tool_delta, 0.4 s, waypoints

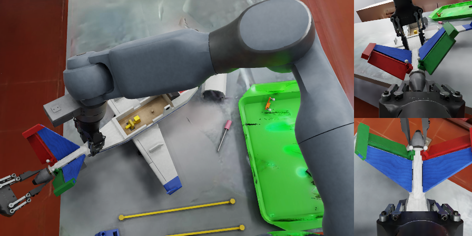R -232 827 281, -21 96 -15, -59 0 81, 40. L -344 824 201, 62 49 61, 55 28 -79, 34. Camera 900, 0 91 41, 100 0 0

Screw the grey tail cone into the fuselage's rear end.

R501498499500500500487 L504503503527501543466
